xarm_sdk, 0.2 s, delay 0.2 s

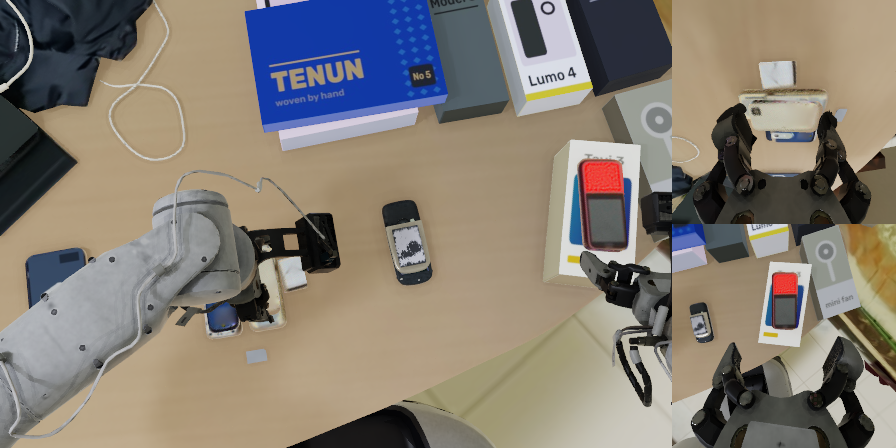R 316 -352 156, 65 -12 -75, -18 -98 0, 119. L 381 89 36, 0 -15 -99, -100 -1 0, 88. Camera 230 12 910, 23 -4 -97, -17 -99 0
right.set_servo_cartesian([316.0, -352.4, 156.4, 179.7, -41.5, -10.2])
right.set_gripper_position(841)
left.set_servo_cartesian([381.3, 88.9, 36.3, -180.0, -8.4, -89.2])
left.set_gripper_position(622)

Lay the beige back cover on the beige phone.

right.set_servo_cartesian([316.2, -352.4, 156.5, 179.7, -41.6, -10.2])
right.set_gripper_position(850)
left.set_servo_cartesian([381.3, 89.1, 27.4, -179.8, -8.9, -90.3])
left.set_gripper_position(512)
